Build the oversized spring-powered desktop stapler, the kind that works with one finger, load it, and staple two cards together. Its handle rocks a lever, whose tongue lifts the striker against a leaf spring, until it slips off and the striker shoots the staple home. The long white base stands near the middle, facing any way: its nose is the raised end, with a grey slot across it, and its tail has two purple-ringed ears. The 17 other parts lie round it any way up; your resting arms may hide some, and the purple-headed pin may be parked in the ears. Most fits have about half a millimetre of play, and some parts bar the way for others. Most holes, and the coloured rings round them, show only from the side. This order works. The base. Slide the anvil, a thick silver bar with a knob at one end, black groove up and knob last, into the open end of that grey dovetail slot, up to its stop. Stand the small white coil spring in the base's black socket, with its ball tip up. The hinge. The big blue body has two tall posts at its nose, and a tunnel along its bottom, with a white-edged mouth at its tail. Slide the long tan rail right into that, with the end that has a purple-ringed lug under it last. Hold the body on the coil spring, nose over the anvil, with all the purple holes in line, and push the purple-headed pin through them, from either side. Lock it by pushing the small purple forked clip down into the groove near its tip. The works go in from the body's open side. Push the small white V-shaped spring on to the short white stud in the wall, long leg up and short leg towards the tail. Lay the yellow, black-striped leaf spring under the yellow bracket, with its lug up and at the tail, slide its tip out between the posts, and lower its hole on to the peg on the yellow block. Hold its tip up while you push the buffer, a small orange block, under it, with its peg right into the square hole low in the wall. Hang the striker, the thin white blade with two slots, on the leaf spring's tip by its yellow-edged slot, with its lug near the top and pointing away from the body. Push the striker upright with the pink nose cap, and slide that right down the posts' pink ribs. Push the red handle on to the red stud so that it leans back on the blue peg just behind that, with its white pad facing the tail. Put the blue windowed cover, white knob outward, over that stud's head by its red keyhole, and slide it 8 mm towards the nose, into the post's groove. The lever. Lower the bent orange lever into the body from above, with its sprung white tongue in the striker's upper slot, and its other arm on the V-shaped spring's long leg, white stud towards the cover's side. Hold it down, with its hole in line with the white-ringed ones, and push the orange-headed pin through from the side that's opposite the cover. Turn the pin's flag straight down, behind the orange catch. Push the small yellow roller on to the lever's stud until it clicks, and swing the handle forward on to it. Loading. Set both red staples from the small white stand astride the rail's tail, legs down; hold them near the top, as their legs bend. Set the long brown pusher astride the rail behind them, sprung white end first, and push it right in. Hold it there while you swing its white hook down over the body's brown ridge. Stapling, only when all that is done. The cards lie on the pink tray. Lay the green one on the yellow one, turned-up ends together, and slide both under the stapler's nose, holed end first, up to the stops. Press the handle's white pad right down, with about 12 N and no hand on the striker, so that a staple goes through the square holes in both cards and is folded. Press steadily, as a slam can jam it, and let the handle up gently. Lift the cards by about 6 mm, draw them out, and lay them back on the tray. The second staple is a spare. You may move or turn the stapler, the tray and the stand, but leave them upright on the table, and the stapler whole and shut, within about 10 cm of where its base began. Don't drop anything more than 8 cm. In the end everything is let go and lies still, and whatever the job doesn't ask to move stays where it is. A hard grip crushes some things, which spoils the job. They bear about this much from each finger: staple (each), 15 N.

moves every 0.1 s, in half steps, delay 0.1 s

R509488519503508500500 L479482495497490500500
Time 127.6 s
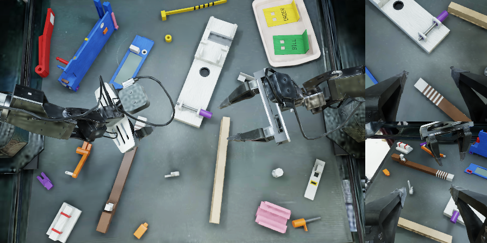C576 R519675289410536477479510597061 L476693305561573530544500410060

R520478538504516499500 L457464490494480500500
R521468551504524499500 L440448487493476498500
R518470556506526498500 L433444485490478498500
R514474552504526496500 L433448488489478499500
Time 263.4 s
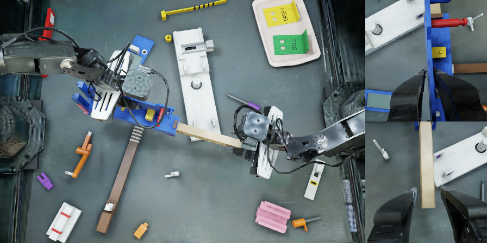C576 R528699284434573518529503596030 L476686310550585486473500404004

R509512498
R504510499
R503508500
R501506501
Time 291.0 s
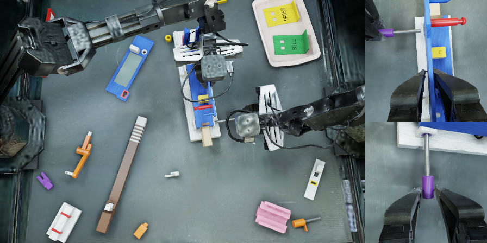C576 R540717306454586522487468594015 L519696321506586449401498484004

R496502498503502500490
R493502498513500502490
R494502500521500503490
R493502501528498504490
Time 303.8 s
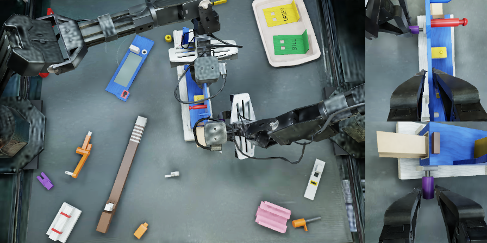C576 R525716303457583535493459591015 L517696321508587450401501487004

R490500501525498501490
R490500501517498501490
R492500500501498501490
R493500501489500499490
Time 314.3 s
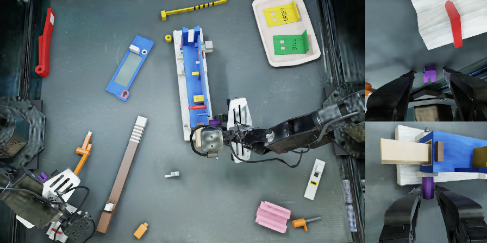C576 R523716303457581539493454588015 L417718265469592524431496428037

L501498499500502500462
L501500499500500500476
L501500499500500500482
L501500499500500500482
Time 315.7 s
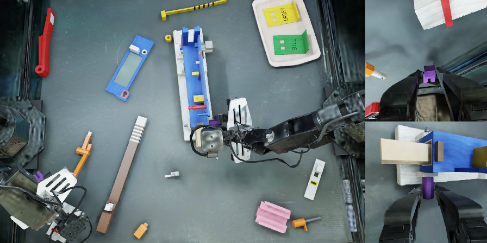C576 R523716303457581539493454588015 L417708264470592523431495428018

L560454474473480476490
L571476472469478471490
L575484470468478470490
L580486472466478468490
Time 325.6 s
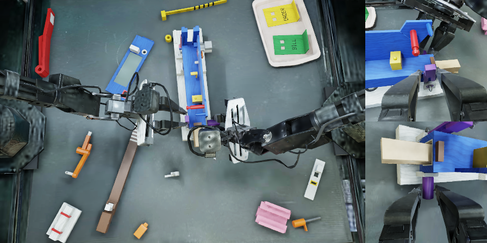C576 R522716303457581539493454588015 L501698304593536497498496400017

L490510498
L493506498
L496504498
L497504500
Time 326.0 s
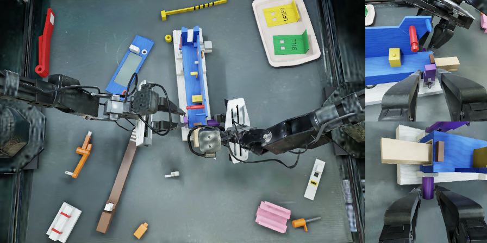C576 R522716303457581539493454588015 L500699304593537497498495400017

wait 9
L499502499
L499506499
L497506497
L500502497
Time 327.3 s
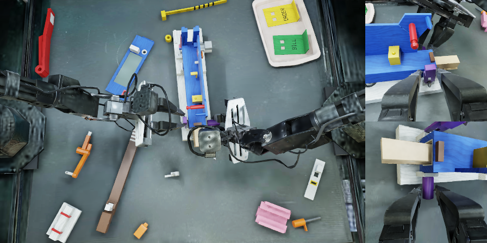C576 R522716303457581539493454588015 L500700304593537497499495400017

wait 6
L500500497
hold
hold
hold
L500502497501498501490
L500504497
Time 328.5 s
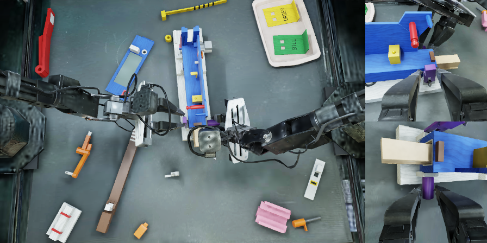C576 R522716303457581539493454588015 L500700304593537497499496400017

L500510497
L500514500
L501512501
L500512500
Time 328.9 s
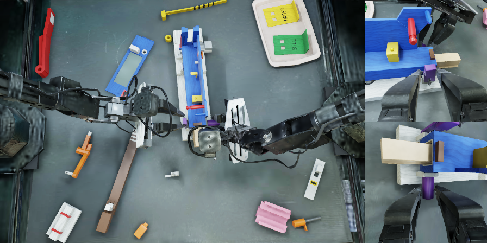C576 R522716303457581539493454588015 L500702304593538498499496400017

L500508500
hold
hold
hold
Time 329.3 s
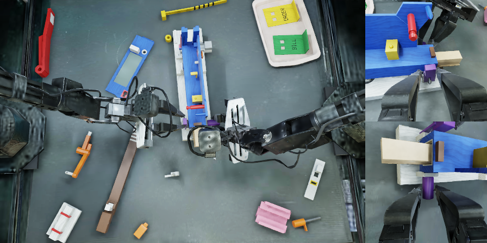C576 R522716303457581539493454588015 L500703304593538498500496400017

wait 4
L500506500
L500512500
L500514500
L500514500
L501508499
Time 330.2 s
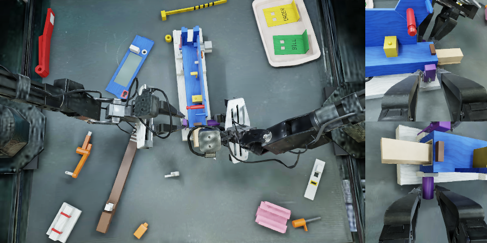C576 R522716303457581539493454588015 L500705304593537498500496400017

L500504500
hold
L500506500
L500506500
hold
L500506500
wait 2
L500504500
L500506500
L500504500
L500506500
L499504501
L500506500
R500500500500500500516 L500506500500500503526
R501502501500500500516 L500504503500498503526
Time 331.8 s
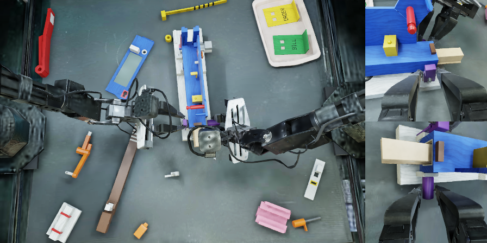C576 R522716303457581539493454588017 L500706304593537498500496400021

R500500500500500500513 L500502500499498501521
hold
R512486492 L483486502
R518468484 L463476506
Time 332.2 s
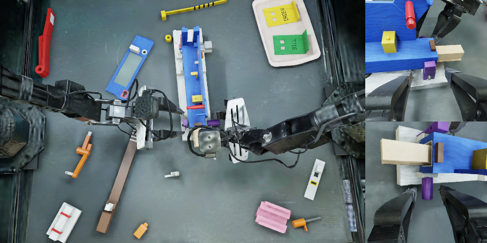C576 R522716303457581539492453588029 L499707304592539498500495400041

R534442475497506503500 L458454508500498494500
R547424463494510505500 L464436511501498489500
R568418469488520505500 L482404519503496479500
R583420479484528503500 L494378527503494470500
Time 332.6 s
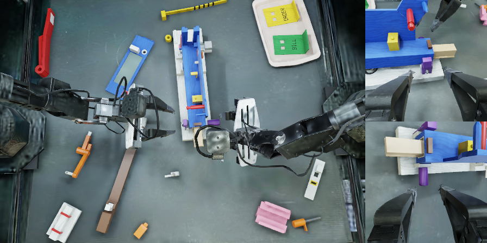C576 R528704298457581540500456590029 L494698304594534498499497400041

R593422493480534502500 L503362530506492468500
R595426498479534503500 L501358531509492468500
R600430504474532501500 L502356533510492469500
R602432506472530501500 L505350536513490470500
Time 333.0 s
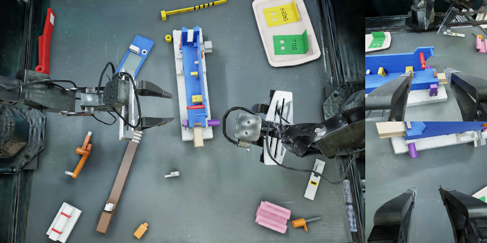C576 R544690297463585537520469593029 L494676307598517502502501400041

R601436509469526501500 L510348542519488473500
R601438509466522501500 L512348540520488477500
R589450509470516500500 L516366539519488486500
R574462511473512500500 L520382538519488494500
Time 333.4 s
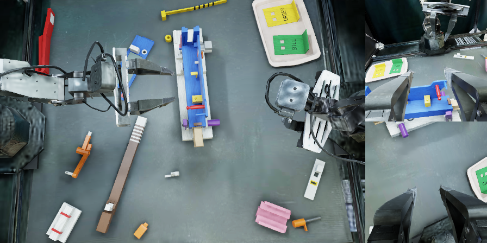C576 R560677297465590524534489593029 L495653313600505508508512401041

R565472509475508499500 L523396535518490500500
R544486504485504498500 L515422526511492498500
R547486504479502500500 L524434524514494509500
R555482505470500503500 L538434522520496520500
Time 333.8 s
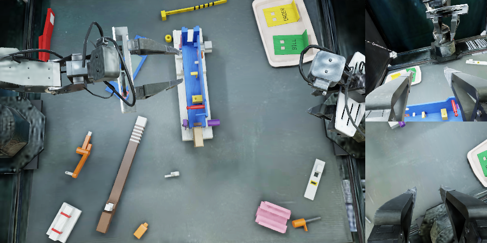C576 R569671298463592512536502593029 L499642316599508513510523403041

R543494510470500505500 L546448515521500530500
R522512504474500504500 L548472508518504535500
R507518496484498501500 L544494498515510538500
R500514494492500497500 L542506492515512538500
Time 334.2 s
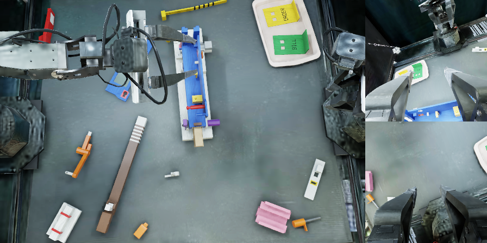C576 R575669300459591500537517591029 L507637318595528512501538407041

R499514493496498496500 L535514482509516537500
R498514494 L531518475508518536500
R499514496 L526524469507522534500
R499512496 L522524467505524533500
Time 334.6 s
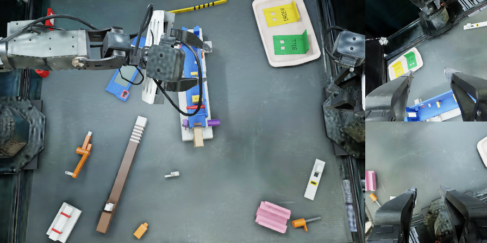C576 R575669299459591498536518591029 L513643314587550504480542411041

R497510497 L518528463505526533500
R499506499 L515528463504526531500
L511528461503528530500
L507530459503530530500
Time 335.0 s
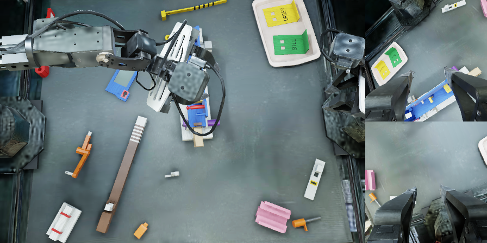C576 R575670299460592498536518591029 L516651308573568493457538418041

L501532459500530530500
L498530456498532528500
L495534459498532528500
L493532456497534527500
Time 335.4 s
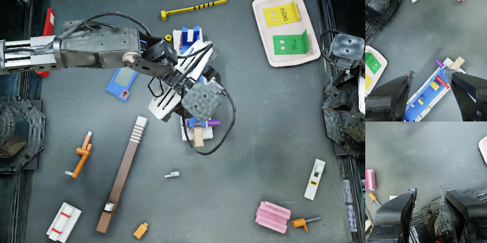C576 R575670299460592498536518591029 L516661301555581481435528429041

L488534457496534525500
L487532455496534525500
L483536457494534524500
L480536456494534524500
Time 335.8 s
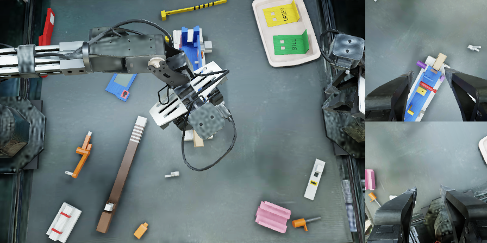C576 R575671299460592498536518591029 L514671293534589470417513445041

L477538456492536524500
L474542456490536525500
L474546459489534521500
L473548460488532519500
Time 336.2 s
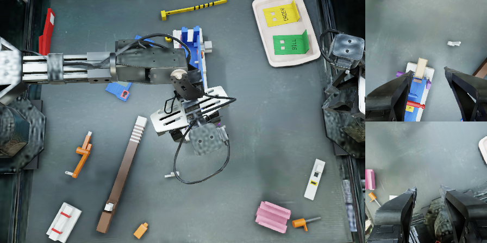C576 R575671299460592498536518591029 L510682286512591461407497464041

L479534468491524514500
L478540472492518512500
L477544475492516509500
L473550473492516509500
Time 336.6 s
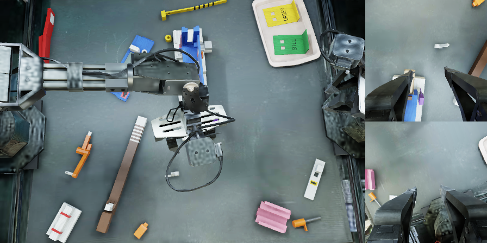C576 R575671299460592498536518591029 L506692280498590456403487478041

L477542475492512509500
L481534482495506507500
L485526486497504503500
L488520489
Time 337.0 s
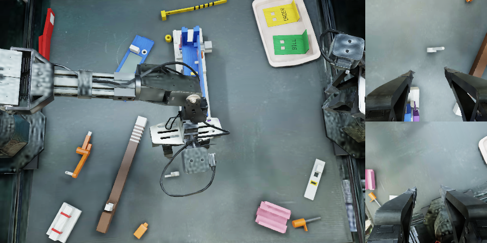C576 R575671299460592498536518591029 L503701278492589455403483483041

L489516488
L491512490497502500500
L492508491
L492506491499502501500
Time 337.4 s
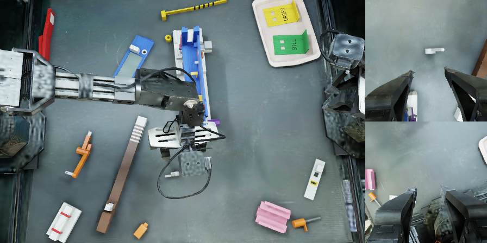C576 R575671299460592498536518591029 L501705277491589455403483484041

L492506491
L493506493
L493504493
L496498496
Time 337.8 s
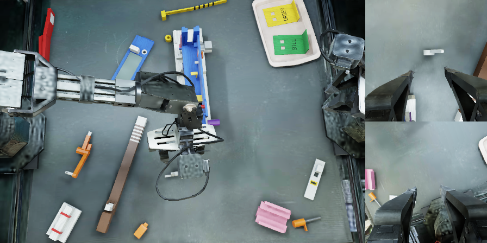C576 R575671299460592498536518591029 L500707276491589455403482484042

L498494494
L498492494
L499490496
L499490496
L500492497
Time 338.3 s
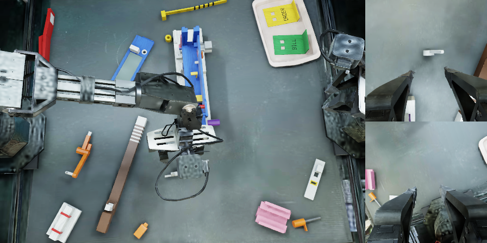C576 R575671299460592498536518592029 L500707276490589455403481484041

L500492497
L500494500
L500492500
L500494500
L501494501
L501494501
L500494500
L501496501
hold
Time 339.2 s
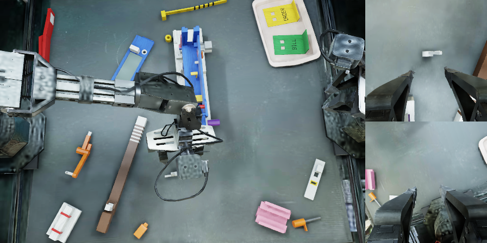C576 R575671299460592498536518592029 L500707276490589455403482485042

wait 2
L501514489497502500500
L498528480
L497530481499504501500
L495536483
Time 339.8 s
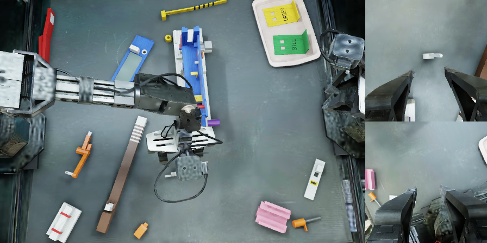C576 R575671299460592498536518592029 L500708274491588454402483486042

L494540487
L494542487
L494542490
L492536491
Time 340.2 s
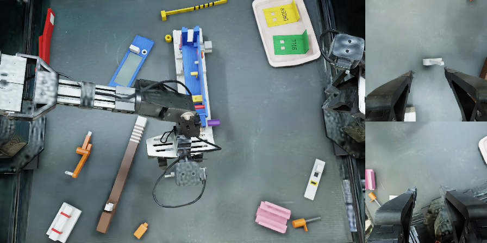C576 R575671299460592498536518592029 L500711272491588454402484487042

L493534493
L493536493
L493536493
L491536492
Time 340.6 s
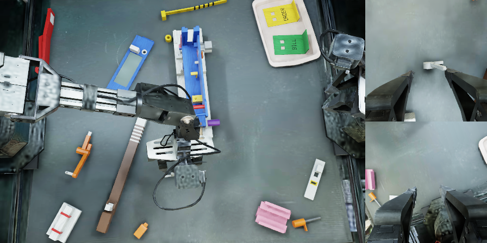C576 R575671299460592498536518592029 L500713271491588454402484487042

L493530495
L495524497
L493522498
L495522497
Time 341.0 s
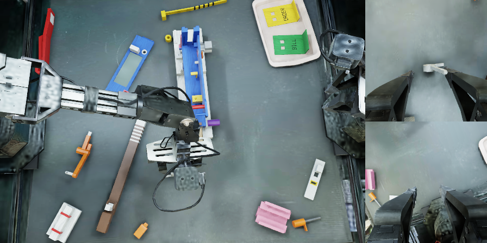C576 R575671299460592498536518592029 L500714270491588454402484487042

L495522497
L494516500
L497510500
L499504499
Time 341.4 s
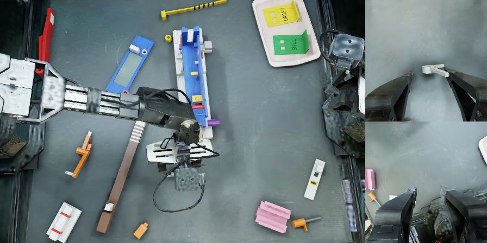C576 R575671299460592498536518592029 L499716270489588454403482487042

hold
hold
hold
L500500500500498500460
L500500500500498500460
